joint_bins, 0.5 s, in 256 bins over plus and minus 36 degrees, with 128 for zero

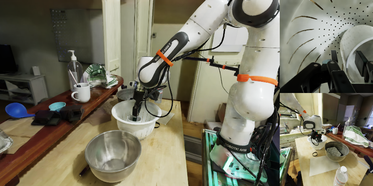R joints -1 0 1 -145 17 150 -25, 480 19 88, 9 15 -98, -18 97 13, 33. Camera 212 636 512, 35 -86 -37, -92 -39 4

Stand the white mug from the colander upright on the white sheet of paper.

128 128 128 128 129 129 127 0
